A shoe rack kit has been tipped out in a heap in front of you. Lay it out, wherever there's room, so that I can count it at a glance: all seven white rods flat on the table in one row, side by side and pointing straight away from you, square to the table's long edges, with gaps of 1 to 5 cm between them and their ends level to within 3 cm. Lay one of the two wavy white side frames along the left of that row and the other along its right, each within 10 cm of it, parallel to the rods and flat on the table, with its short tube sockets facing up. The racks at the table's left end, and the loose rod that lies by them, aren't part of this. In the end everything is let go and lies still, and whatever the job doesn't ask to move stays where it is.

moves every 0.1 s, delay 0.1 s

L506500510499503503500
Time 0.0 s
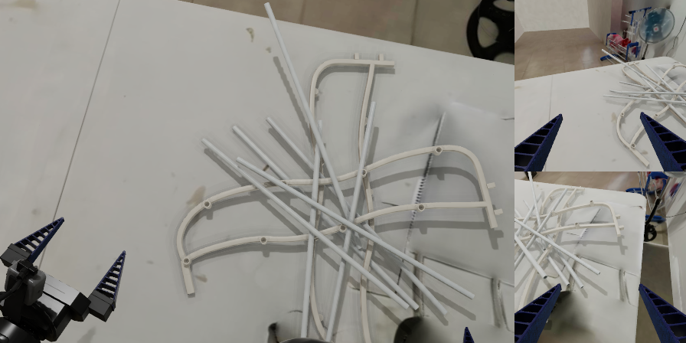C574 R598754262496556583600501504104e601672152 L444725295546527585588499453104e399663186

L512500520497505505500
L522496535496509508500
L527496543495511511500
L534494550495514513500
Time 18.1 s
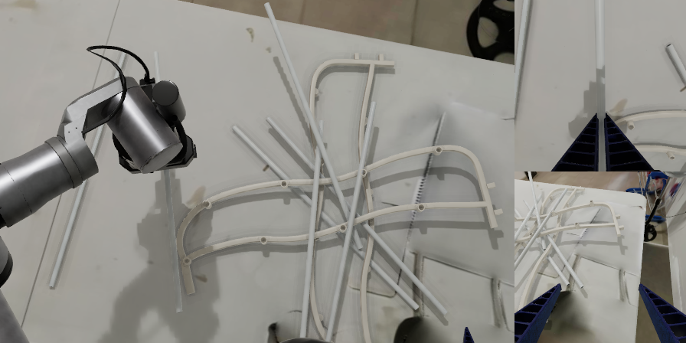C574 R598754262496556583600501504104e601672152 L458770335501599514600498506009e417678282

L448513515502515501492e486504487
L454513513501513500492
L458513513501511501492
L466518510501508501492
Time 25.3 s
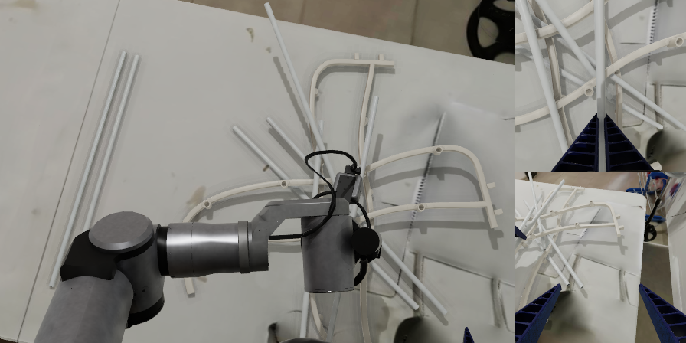C574 R598754262496556583600501504104e601672152 L544770299525594521595480477009e462699280

L501457502
L501466502
L501474502
L499487501
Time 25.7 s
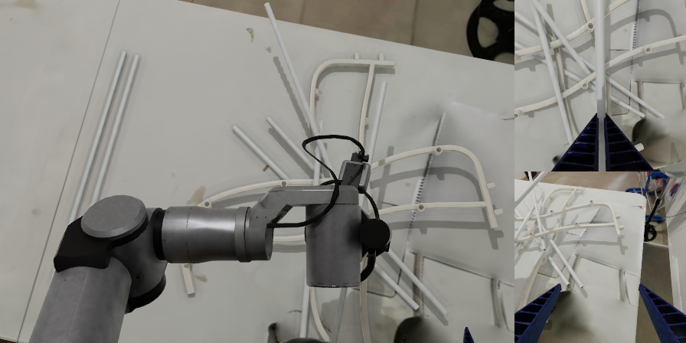C574 R598754262496556583600501504104e601672152 L544756299526594521595479476009e462695283

L500495502
hold
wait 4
L487502504500500501492
L475505507
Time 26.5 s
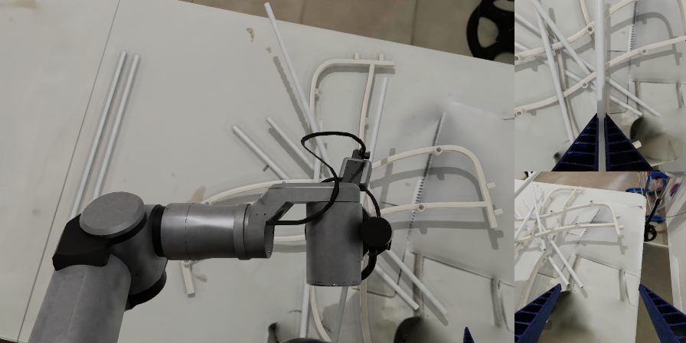C574 R598754262496556583600501504104e601672152 L542755300526594522595479476009e459694284

L459509511499500502492
L450511512499500503492
L441512516499499504492
L439513515499500504492
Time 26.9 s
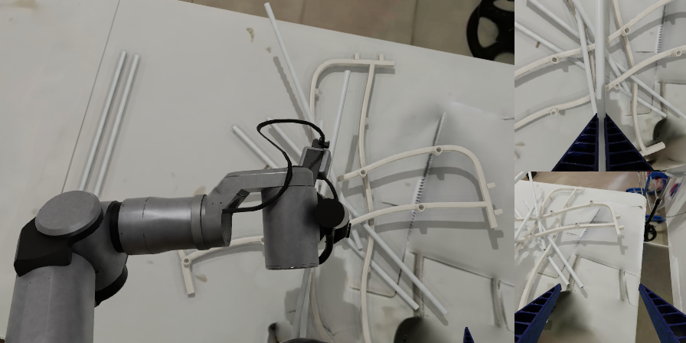C574 R598754262496556583600501504104e601672152 L523759306522595521596483477009e444693284

L436513516499500504492
L437514515499500503492
L437514516499499503492e457495483
L437514516499499504492e462495482
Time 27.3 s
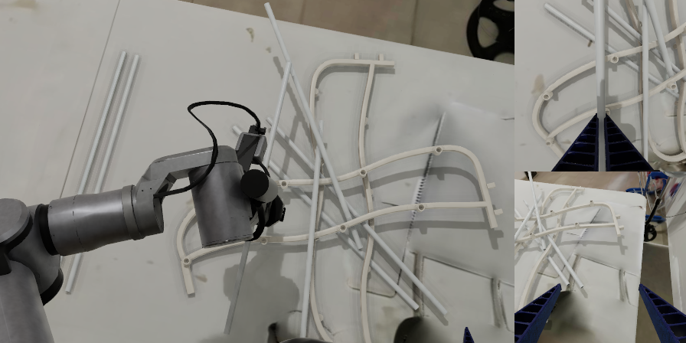C574 R598754262496556583600501504104e601672152 L497764314517597520597488477009e426690280

L437514516499499504492
L435514517499499504492
L436514516499499504492
L437513516499499504492
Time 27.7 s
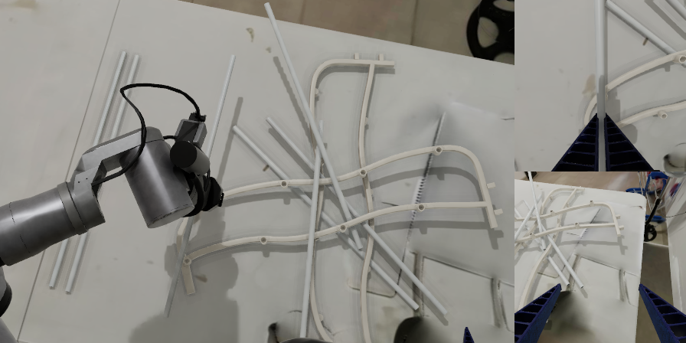C574 R598754262496556583600501504104e601672152 L471770321511598519597493477009e413686274

L442512514499499503492
L445512514500499503492
L451512512500499503492e490498490
L455512511499499503492e494501492
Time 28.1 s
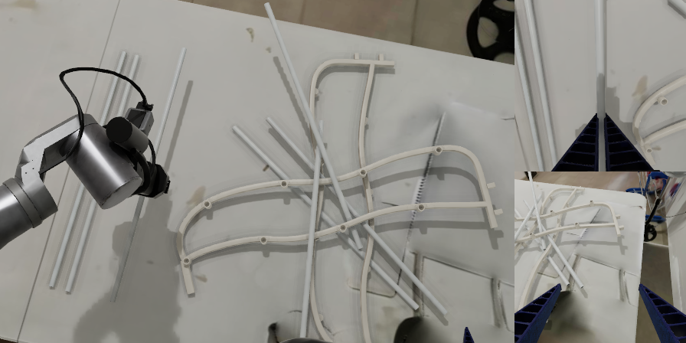C574 R598754262496556583600501504104e601672152 L449774327507598519597497477009e406682270

L465517508
L471523507500499502492
L483526502
L492527499
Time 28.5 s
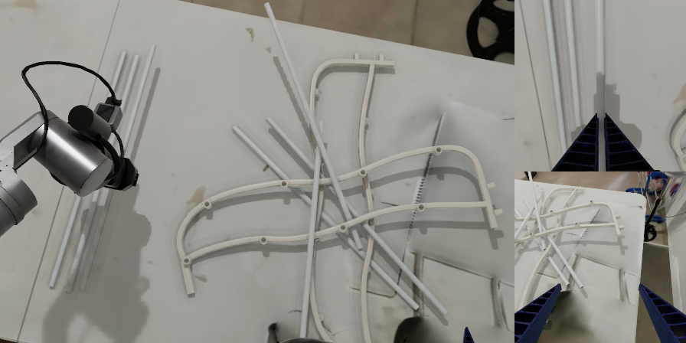C574 R598754262496556583600501504104e601672152 L438782331505598519598500478009e406684268

L498523498
L499520498
L500514498
L500510498
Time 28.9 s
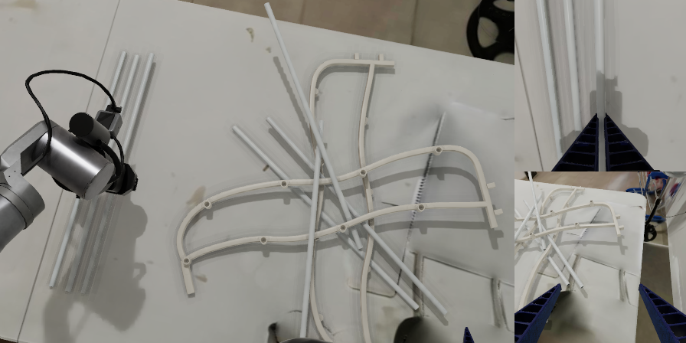C574 R598754262496556583600501504104e601672152 L437789330505598518598499479009e409688268

L500505499500500501517
L501503499499501500517
L502501499499501500514
hold
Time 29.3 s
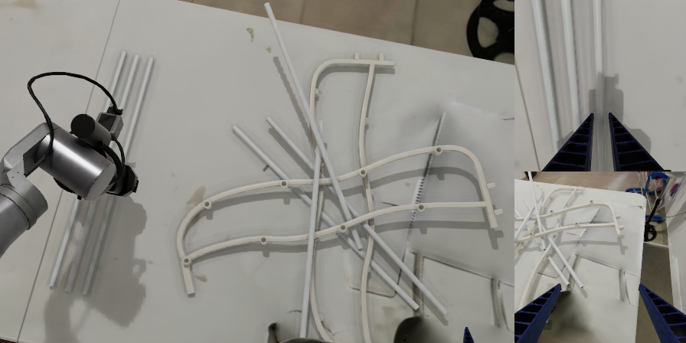C574 R598754262496556583600501504104e601672152 L437790331504598518598500478024e409689269

L501501498
L502501498
L501501498
L500502498
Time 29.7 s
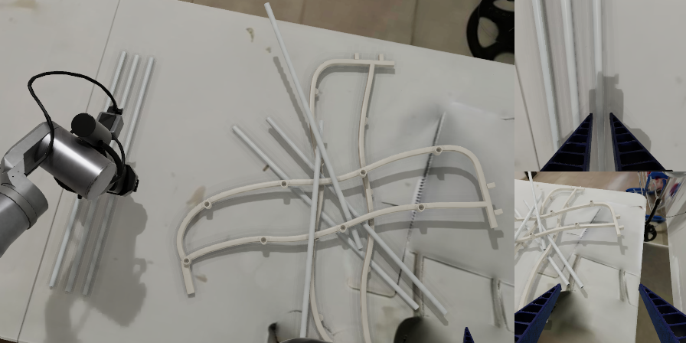C574 R598754262496556583600501504104e601672152 L437790330504598518598500478024e409688269

L500502498
L500501498
L501501498
L501502498
L500502498
L500502498
L500501498
L500501498
L501501499
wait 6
L500488500
L500475500
L514462504503497498500
L530457506505495496500
L552468508508493493500
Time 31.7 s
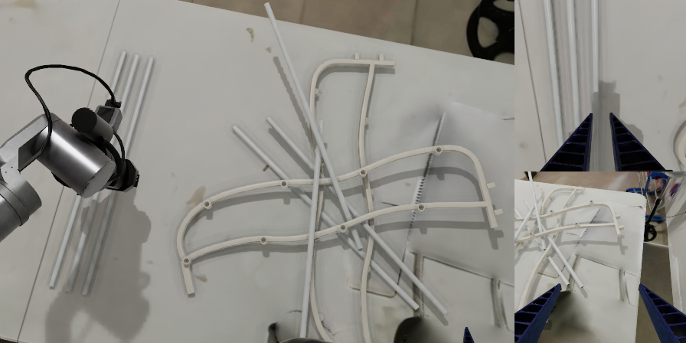C574 R598754262496556583600501504104e601672152 L443778331505598520598498483024e407685269

L563480511510490492500
L571487508509490491500
L569487509509490491500
L569487509509490491500e531529504
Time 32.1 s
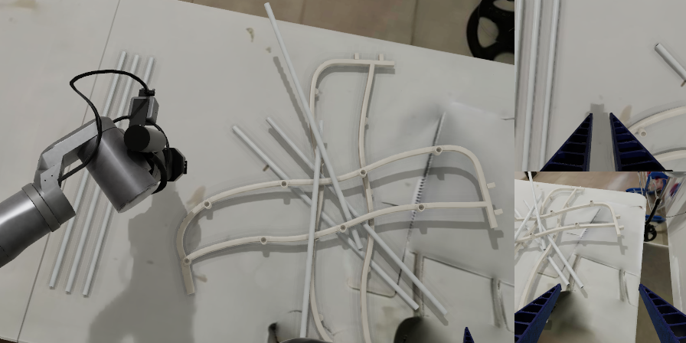C574 R598754262496556583600501504104e601672152 L468771335512593535599488498024e413690271

L569487509510489491500e537530503
L569486509510489491500
L567487508509489492500
L568488508509489491505
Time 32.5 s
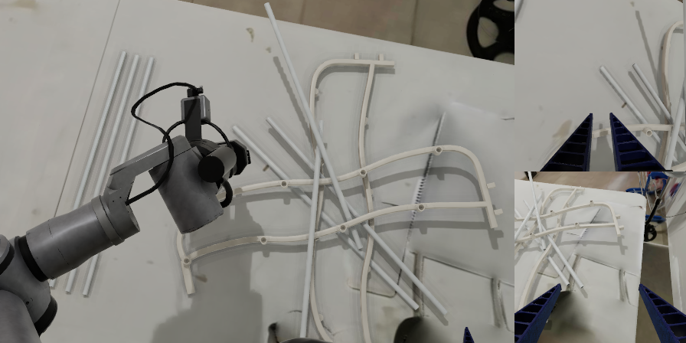C574 R598754262496556583600501504104e601672152 L496766339515585551596476512024e429701272

L566489509509489491505
L557491507507491493500
L550492506506492495500
L535494506505494496500e535506497
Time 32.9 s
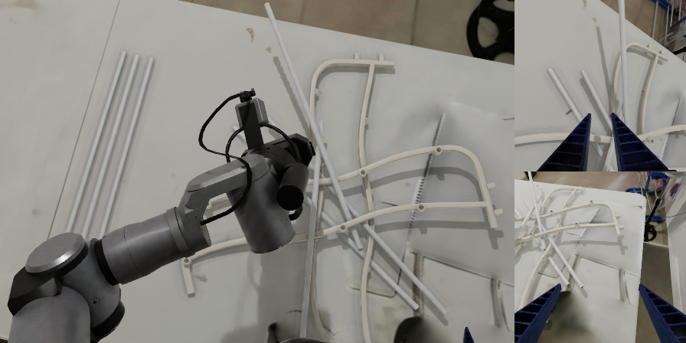C574 R598754262496556583600501504104e601672152 L520761343515577562590464522029e447706273

L526496503503496497500e525503497
L510499503501497498500
L504499501
hold
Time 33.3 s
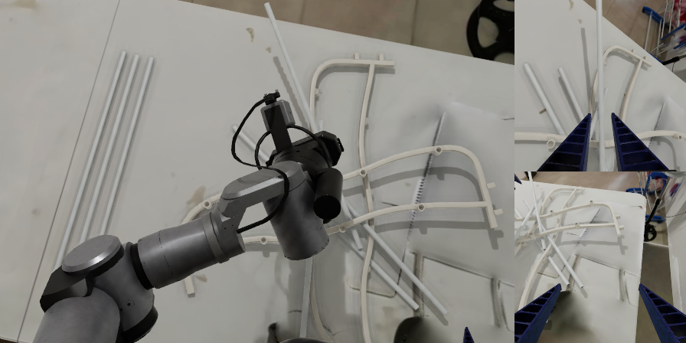C574 R598754262496556583600501504104e601672152 L527760343516574565589460524029e456707272

hold
L500508507
L502515514
L503519516
L504519517
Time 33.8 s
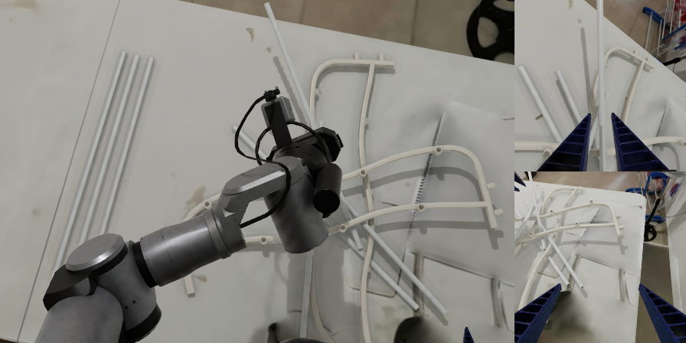C574 R598754262496556583600501504104e601672152 L528765348516574565588460524029e458706273

L502518515
L502516513e509491508
L502512511e507491509
L500509510
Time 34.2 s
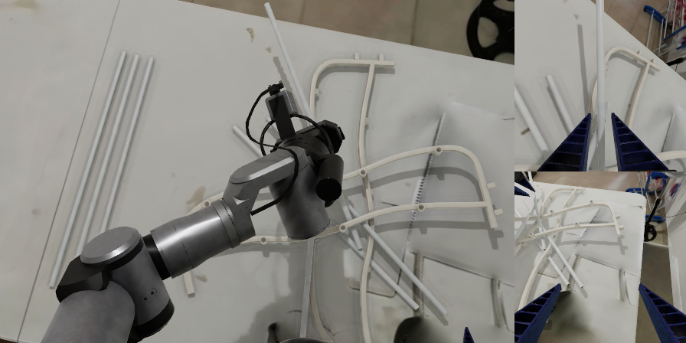C574 R598754262496556583600501504104e601672152 L530771353516574565588460524029e462704275

L499507507
L501505503
L501502502500500500471
L501501500500500500471
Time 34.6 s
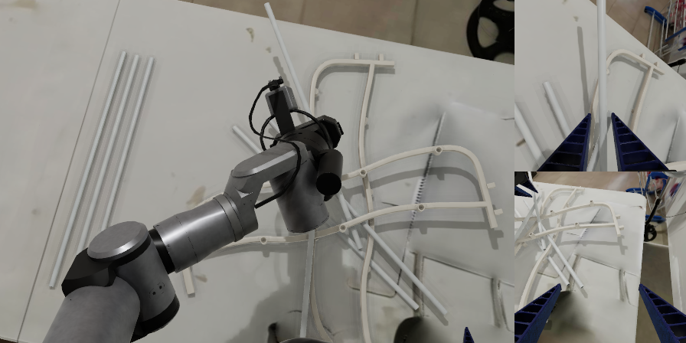C574 R598754262496556583600501504104e601672152 L529773355515574565589460524017e464703276

L502500499500501500484
L501500499500501500492
L501500500500500500492
L500500500500500500492
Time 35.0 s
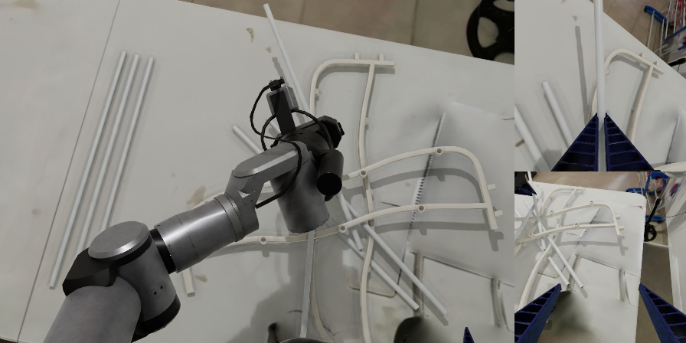C574 R598754262496556583600501504104e601672152 L530773355516574565589460524009e464702276

L496497510
L492494520
L487491528e499484515
L487492529e501483515
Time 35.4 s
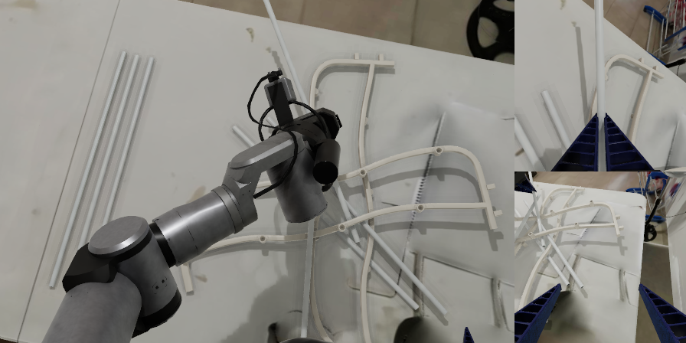C574 R598754262496556583600501504104e601672152 L528772361516575564589460524009e465700279

L487490529
L487491528
L490478521
L494465512
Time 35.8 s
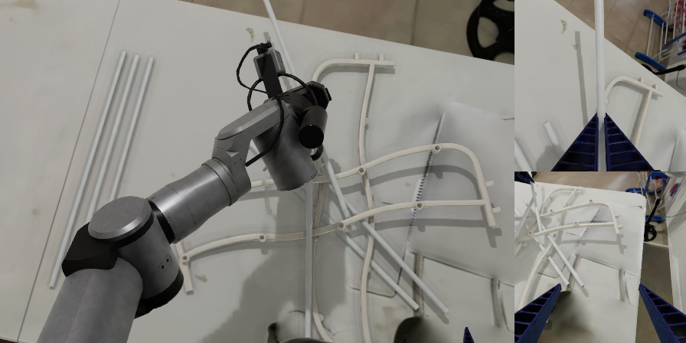C574 R598754262496556583600501504104e601672152 L523767371515575565589461524009e465694283

L500457505
L502457502
L502466500
L502473501
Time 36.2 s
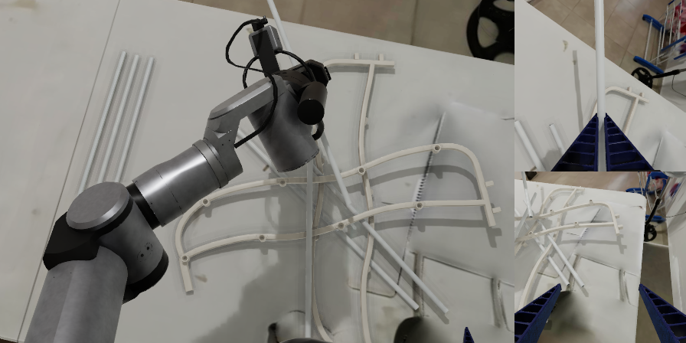C574 R598754262496556583600501504104e601672152 L523752372515574565589461524009e460690287

L500486501
L500494501
hold
hold
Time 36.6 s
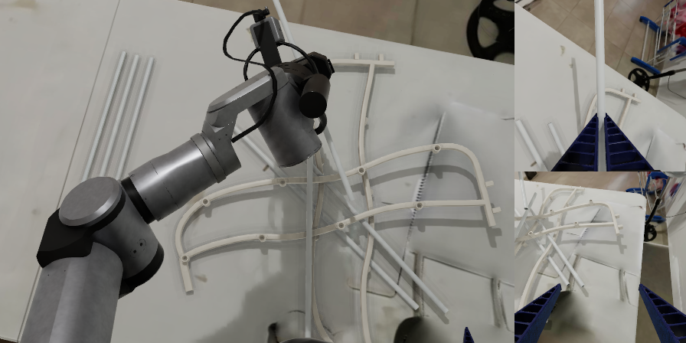C574 R598754262496556583600501504104e601672152 L523748372516574565589460523009e459689288

hold
hold
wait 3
L489504495498502501492
L478508490497504503492
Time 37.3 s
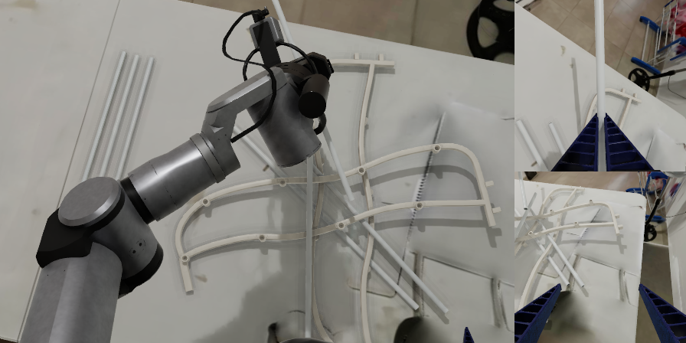C574 R598754262496556583600501504104e601672152 L522749371516575564589461523009e456689287

L461515483495507505492
L454518476493510506492
L444521474493511508492
L444521473493512508492
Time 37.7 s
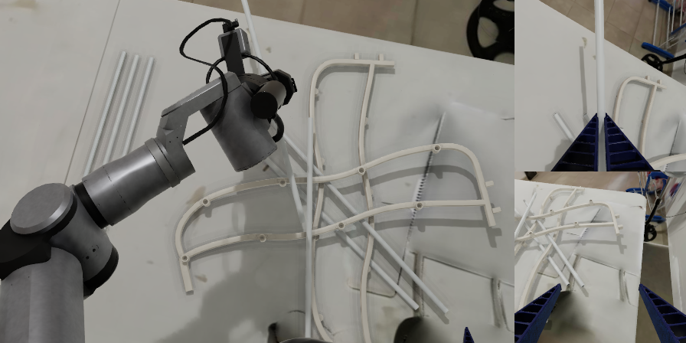C574 R598754262496556583600501504104e601672152 L503755363517582555595471514009e440690285

L443523472493512509492
L443523472494512509492
L444522471494511509492e462498480
L443522471494511509492e465497479
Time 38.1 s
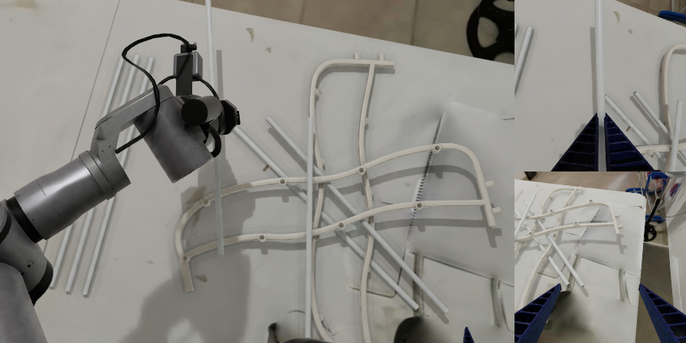C574 R598754262496556583600501504104e601672152 L479765352514588545599485499009e422688279

L448520474495510507492
L450519477496509507492
L456518478496509506492
L460518479496508506492
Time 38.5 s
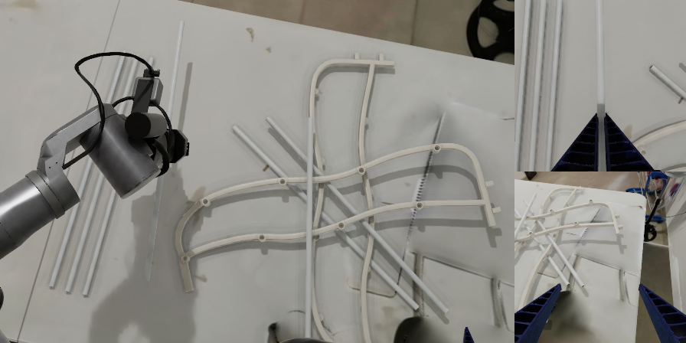C574 R598754262496556583600501504104e601672152 L458772342511592537599494486009e411686272

L468522484498506505492
L476526487498505504492
L484528491498503502492
L491527496
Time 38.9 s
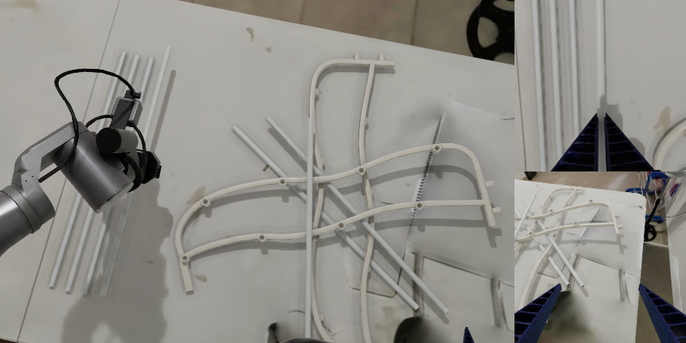C574 R598754262496556583600501504104e601672152 L447781337508594534598500479009e407686269

L498524497
L499520498
L501514499
L501510499
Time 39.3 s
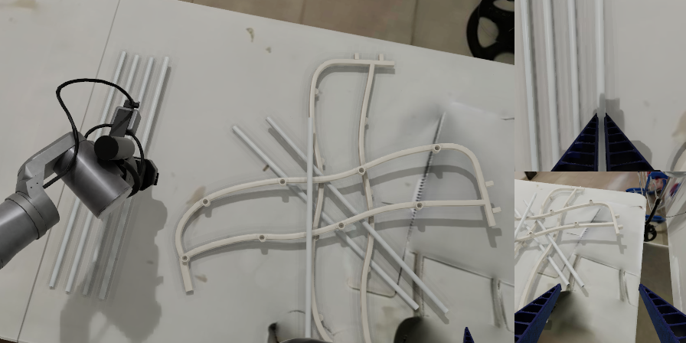C574 R598754262496556583600501504104e601672152 L447789337508594534598499479009e409689268

L501505500500501501517
L501502500500501501517
L502500500500500500513
hold
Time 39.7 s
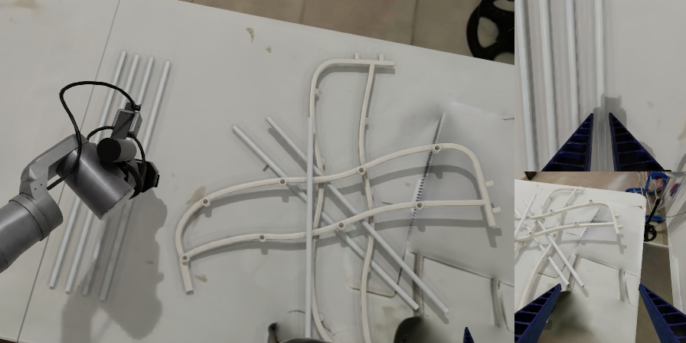C574 R598754262496556583600501504104e601672152 L447790337507594534598500479024e410690268

hold
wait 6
L500488500
L500475500
L512463495
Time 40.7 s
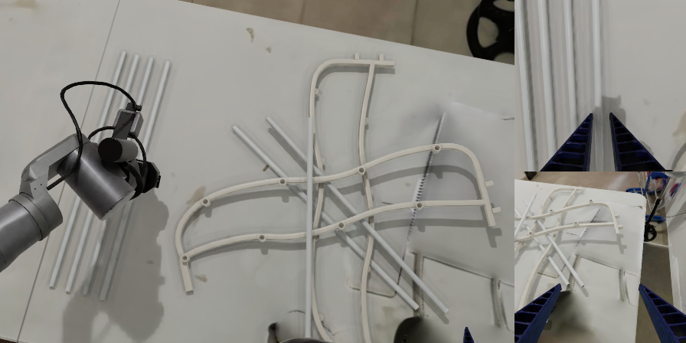C574 R598754262496556583600501504104e601672152 L447786336507594533598500479024e409689269

L527459488500499500500
L547470480499498499500
L556483475498497500500
L563491469497498499500
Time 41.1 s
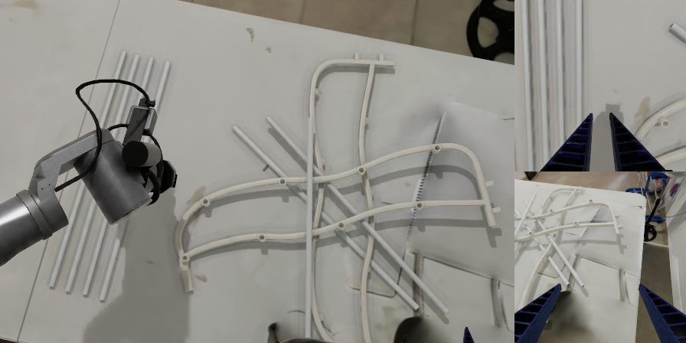C574 R598754262496556583600501504104e601672152 L462774328505595532599500484024e411687271

L562491470498498499500
L561491470498498500500e538526508
L562491470497498500500e545526508
L561491470497497500500
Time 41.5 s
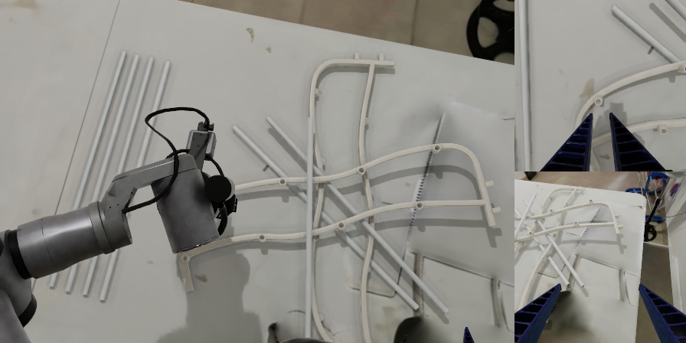C574 R598754262496556583600501504104e601672152 L487771315504596528599499488024e426696274

L559490472498497500500
L559491471498497500505
L558492472498497500505
L551493474498498500500
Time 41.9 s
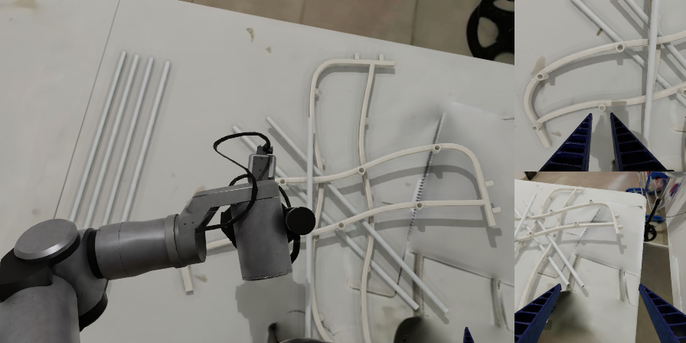C574 R598754262496556583600501504104e601672152 L512767303503597525600499494028e446701277

L543494478498498501500e543494508
L530496485e531488510
L522497491500499501500
L510500496
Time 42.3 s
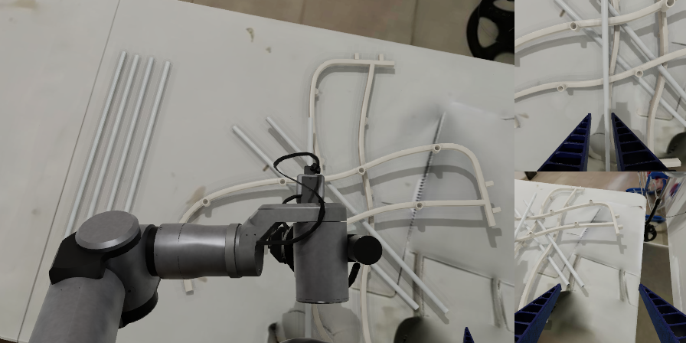C574 R598754262496556583600501504104e601672152 L525765296501597523600499496028e460700279

L503500499
L498501501e498496504
hold
L499500502
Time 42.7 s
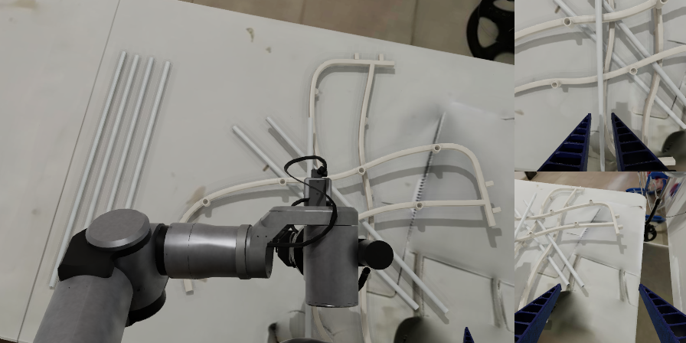C574 R598754262496556583600501504104e601672152 L526765295501597523600500497028e462700279

hold
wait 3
L499511502501500499500
L499521503
L497528502502500500500
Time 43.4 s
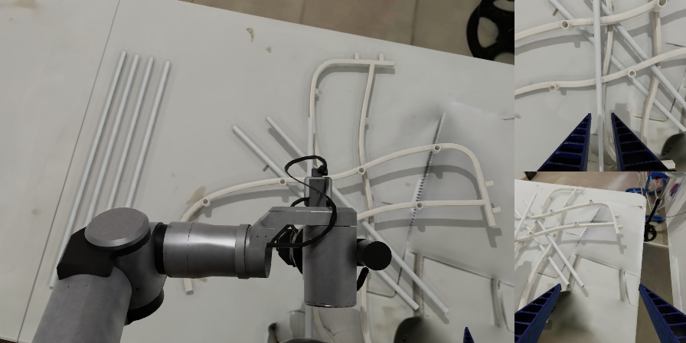C574 R598754262496556583600501504104e601672152 L527769296502597524600498497028e461700279

L498528503503500499500e497501499
L500526502e499500501
L498522506
L499517505
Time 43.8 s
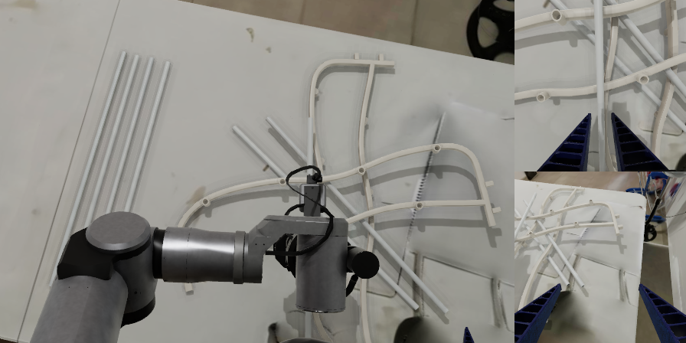C574 R598754262496556583600501504104e601672152 L527779299504596527600497497028e460701278

L500514501
L500510501
L500507500
L500504499500500500471
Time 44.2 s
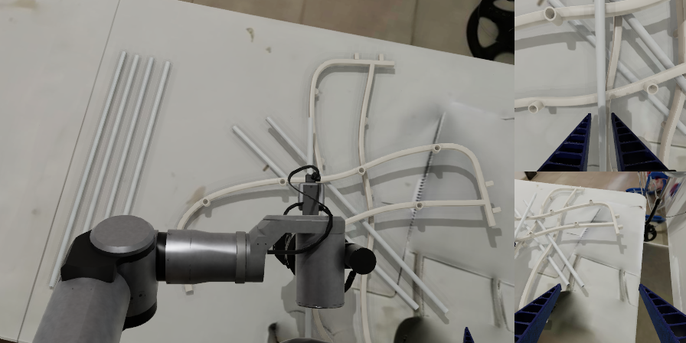C574 R598754262496556583600501504104e601672152 L526783300503596527600497497028e461702278

L501502498500500500471
L501501498500500500484
L501501499500500500493
L500501499499500500493
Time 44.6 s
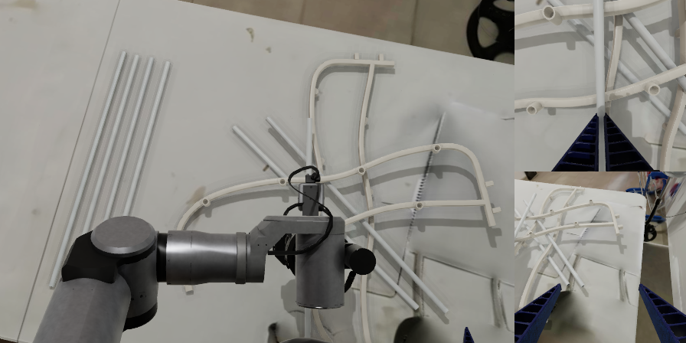C574 R598754262496556583600501504104e601672152 L527783300503596527600497497009e461702278

L500501499499500500493
L500491499
L500482499
L502472501
L501468500
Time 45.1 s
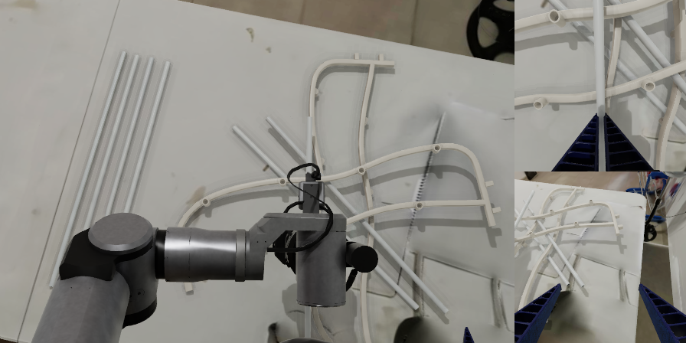C574 R598754262496556583600501504104e601672152 L526777299503596526600498497009e461700279

L501466501
L501468501e499482514
L502475501e500482514
L501482502
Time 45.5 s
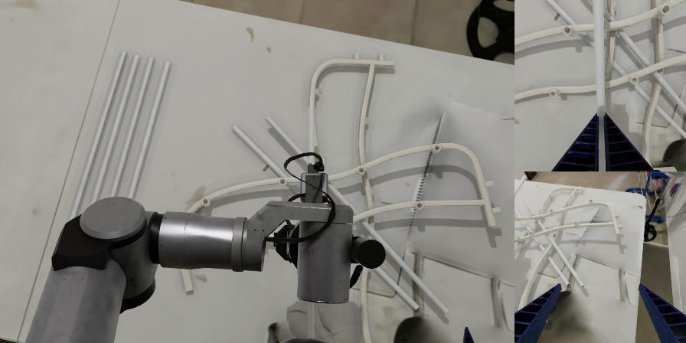C574 R598754262496556583600501504104e601672152 L527765299503596526600497497009e460696283

L500492500
L500497500
hold
hold
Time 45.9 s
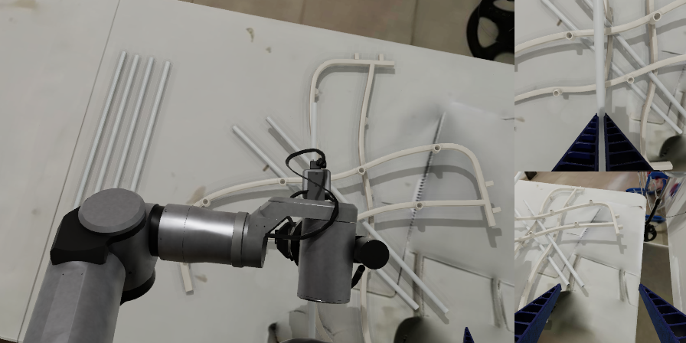C574 R598754262496556583600501504104e601672152 L527763299503596526600497497009e458693285

L488501506
L478504511500501500493
L463508517499503501493
L455509519498504501493
L445510525498503501493
